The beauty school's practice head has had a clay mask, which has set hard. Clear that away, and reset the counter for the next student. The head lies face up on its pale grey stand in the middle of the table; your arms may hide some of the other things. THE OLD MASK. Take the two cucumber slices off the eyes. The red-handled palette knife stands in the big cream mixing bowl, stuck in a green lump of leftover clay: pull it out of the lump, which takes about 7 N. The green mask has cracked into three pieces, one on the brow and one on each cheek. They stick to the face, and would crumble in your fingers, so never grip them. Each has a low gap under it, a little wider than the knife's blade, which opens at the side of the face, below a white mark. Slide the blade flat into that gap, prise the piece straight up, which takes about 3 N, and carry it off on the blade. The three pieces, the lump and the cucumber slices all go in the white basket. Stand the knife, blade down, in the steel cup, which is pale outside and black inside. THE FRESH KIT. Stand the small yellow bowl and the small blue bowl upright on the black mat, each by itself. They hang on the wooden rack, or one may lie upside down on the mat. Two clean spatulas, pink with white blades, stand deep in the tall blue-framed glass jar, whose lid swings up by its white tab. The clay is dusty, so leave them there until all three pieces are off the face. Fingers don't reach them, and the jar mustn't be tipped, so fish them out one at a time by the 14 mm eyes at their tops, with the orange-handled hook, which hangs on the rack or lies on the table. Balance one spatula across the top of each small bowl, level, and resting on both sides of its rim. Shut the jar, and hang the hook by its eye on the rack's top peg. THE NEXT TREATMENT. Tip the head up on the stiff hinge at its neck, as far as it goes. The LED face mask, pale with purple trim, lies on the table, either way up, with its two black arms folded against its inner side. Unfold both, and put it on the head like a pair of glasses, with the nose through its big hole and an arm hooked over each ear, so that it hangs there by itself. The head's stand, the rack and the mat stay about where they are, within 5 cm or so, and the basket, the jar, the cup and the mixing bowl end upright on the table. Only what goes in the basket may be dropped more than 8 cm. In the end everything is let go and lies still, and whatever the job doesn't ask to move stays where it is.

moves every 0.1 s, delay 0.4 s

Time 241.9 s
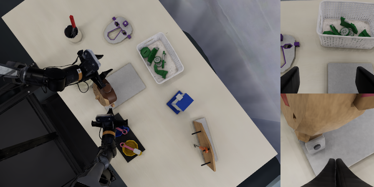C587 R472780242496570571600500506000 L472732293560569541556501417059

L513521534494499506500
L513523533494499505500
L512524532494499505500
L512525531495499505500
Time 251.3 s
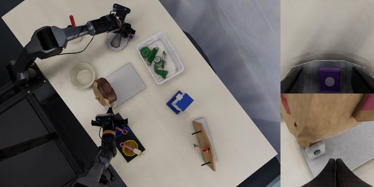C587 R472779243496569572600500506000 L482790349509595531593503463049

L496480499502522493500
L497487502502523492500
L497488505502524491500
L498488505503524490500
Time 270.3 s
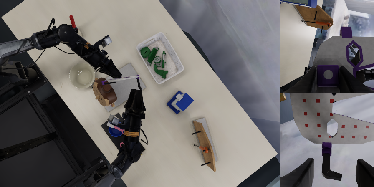C587 R498706261509492599535407490044 L486713275574536443537407490022

R487499504497503501500
R491500505497502501500
R492499506498502501500
R494496506
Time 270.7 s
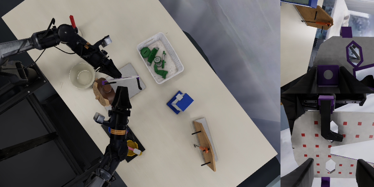C587 R487701263509492599535407489044 L486713275574536443537408490022

R498496504
R501497504
R503499506
R503499508
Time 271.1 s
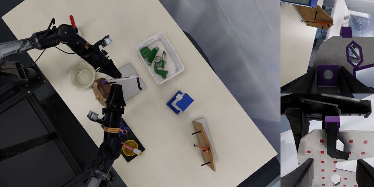C587 R483701266510494599536407491044 L486713275574536443537408490022

R504502510
R504504509
R504505506
R504504503
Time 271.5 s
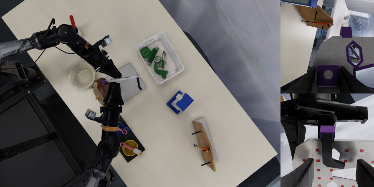C587 R483699267510493599536407489044 L486713275574536443537408490022

R503504502
R503504502
R503504502
R503504502
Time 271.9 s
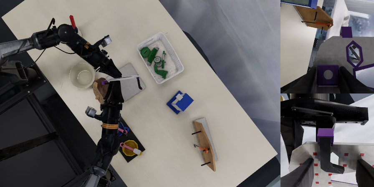C587 R483699268511492599536407489044 L486713275575536444537408490022

R502503502
R501502501
hold
hold
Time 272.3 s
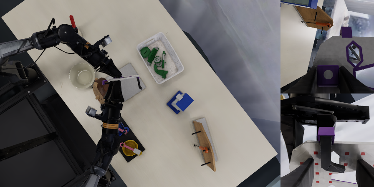C587 R483700269511494599536407490044 L486713276575536444537408490022

hold
hold
R500499500500500500476
R500499500500500500476
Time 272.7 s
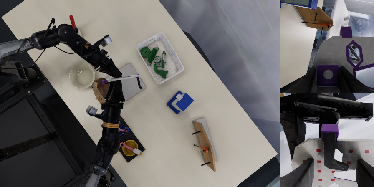C587 R484700269512495599536407491044 L486713276575536444537408490022

R500499500500500500487
hold
hold
hold
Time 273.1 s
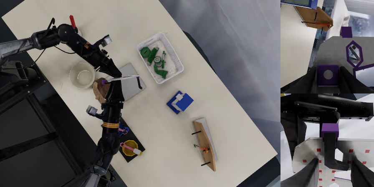C587 R484700269512495599536407491024 L486714276575536444537408490022

R499500500500500500507
R499499500
R498499493
R498500487
R493499482
R490499480 L501500503
R487498480 L502500506
R484497481 L504500510501497500490
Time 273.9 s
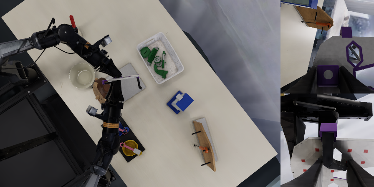C587 R484700269512495599536407491024 L486713275574536443537408490022

R488497487 L505500512501496500490
R485495489 L505500512501495500490
R482493491502497498500 L506500513501495500490
R480493491502497498500 L505500511501496500490
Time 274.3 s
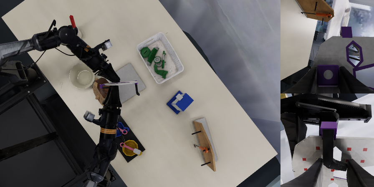C587 R482700263514496599536407491024 L485713271571535439536408489022

R482493493502496498500 L505500509501496500490
R481492495503496498500 L505500506501497500490
R480492496503496498500 L504500503
R478491497503496498500 L503501500
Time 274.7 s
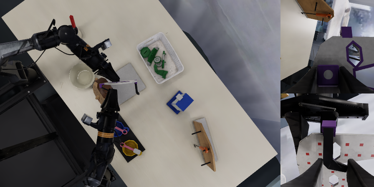C587 R480700260516497599537407492024 L485713272571535440536408489022

R478491497503496498500 L502501498
R479492498503496498500 L501501495
R482493498502496498500 L500501493
R485494498502496498500 L500501492
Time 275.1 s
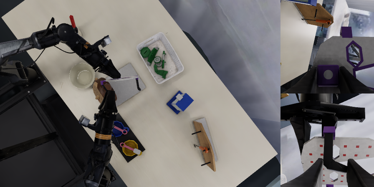C587 R478699259516497599537408491024 L486713275574536443536407489022

R487495498502496498500 L499501492498502501490
R489495499502496498500 L499501493
R489495499502496498500 L499501493
R489495499502496498500 L499501494
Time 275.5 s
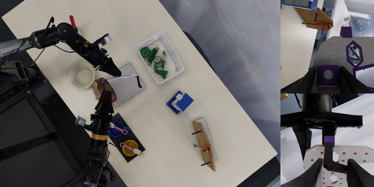C587 R476698259516497599537407491024 L486713277575536444536407489022

R489496499502497498500 L499501494
R490496499502497498500 L499501495
R490496499502497498500 L499501495
R490496500502497498500 L499501495
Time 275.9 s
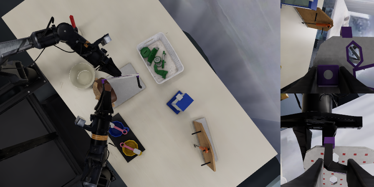C587 R476698259515497599537407491024 L486713277575536444536407489022

R490496500502497498500 L499501495
R490496499502497498521 L499501495
R490496499502497498521 L499501495
R494496499502498498512 L499500495
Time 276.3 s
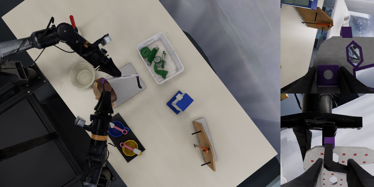C587 R476698259515497599537407491024 L486713276575536444536408489022

R501498499 L497498496
R503501499 L497498497
R504501499 L497498497
R503502499 L497499497
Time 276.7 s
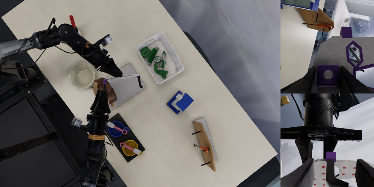C587 R472697259511495599536407491044 L487714276575537445538408490022

R502501499 L498499498
R502501500 L498499499
R503502489499501501500
R503504478499502502500
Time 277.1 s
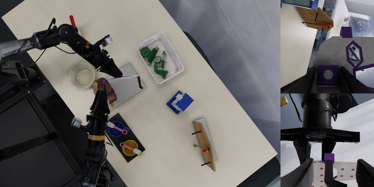C587 R472696259511494599535407491044 L487714276575536444538408491022

R505506471498502502500 L494499501508502496490
R507508470497502502500 L489498502515504492490
R511507473497502502500 L485498503520505490490
R513506477497501502500 L483499503522506489490
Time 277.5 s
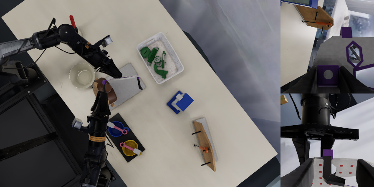C587 R472696256512493599535407489044 L487714275574536443537408490022

R514505480498500502500 L483501505523505490490
R513504481 L484501506523505490490
R506502488 L484501507523504490490
R501501494 L485501508523504489490
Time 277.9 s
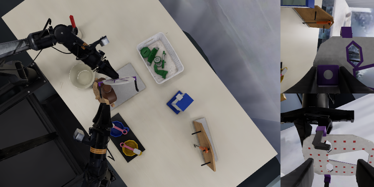C587 R476697246515494599535407489044 L483711275575537445526407473022

L485501508523504489490
L485501508523504489490
L486501509523503489490
L486501510523503489490
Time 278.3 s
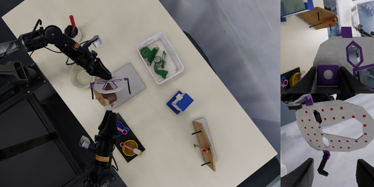C587 R479697241514495599535407490044 L477709274575540448512414450022

L486501510523503489490
L486500510523503489490
L487500509523502489490
L487500509523502489490
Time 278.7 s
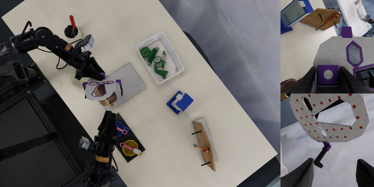C587 R479697241514495599536407490044 L471708275577542452496428431022

L488501509523502489490
L489501509523503489490
L490501508523503489490
L491501507523503489490
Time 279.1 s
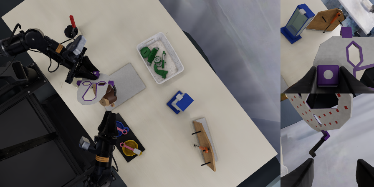C587 R479698241514495599537407490044 L467707275580542456484445418022

L493501506522503488490
L494502505522503488490
L496503502522503488490
L497502500522503488490
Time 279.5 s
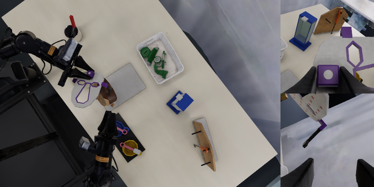C587 R479698241514495599537407490044 L461705275583541462471472408022

L499502498522503488490
L500502497521502488490
L502503496521502488490
L503504495521502488490
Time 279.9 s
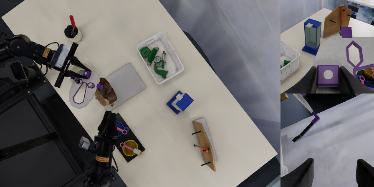C587 R479698241514495599537407490044 L459706275586538465464496407022

L505506493521502488490
L507507491521502489490
L508511489522501490490
L508515488522501491490
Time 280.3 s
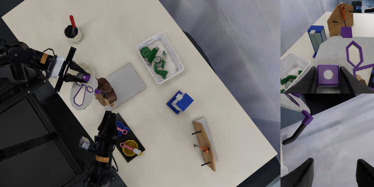C587 R479698241514495599537407490044 L458707271588535468459523412022

L506516488523501491490
L505516488524501491490
L503515488524501490490
L502514488524501490490
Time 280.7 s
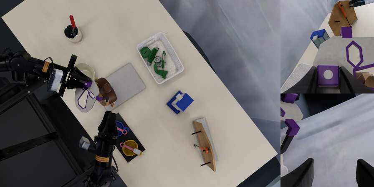C587 R479698241514495599537407490044 L459710264591531471458551425022

L501512489524501490490
L500510488524501489490
L498513490524501489490
L498515492523501490490
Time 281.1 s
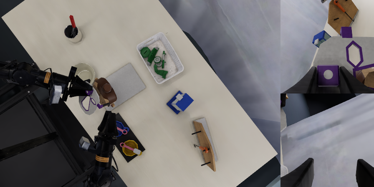C587 R479698241514495599537407490044 L459716258592528474462572442022

L499512497517500493490
L501510499513500494490
L502508501509500495490
L502509501508500496490
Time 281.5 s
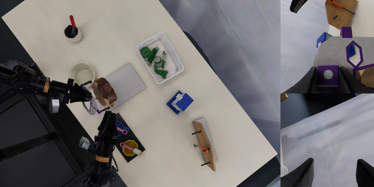C587 R479698241514495599537407490044 L457721252594525476467587464022

L502508501506500497490
L502507501506500497490
L502507500505500497490
L502506500505500497490
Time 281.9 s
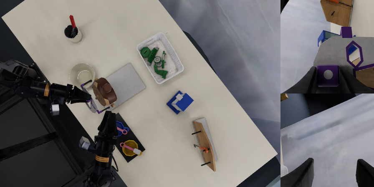C587 R479698241514495599537407490044 L456725252594525478470592475022

L502504500504500497490
L502501500502500497490
L503499500501500497490
L503498501
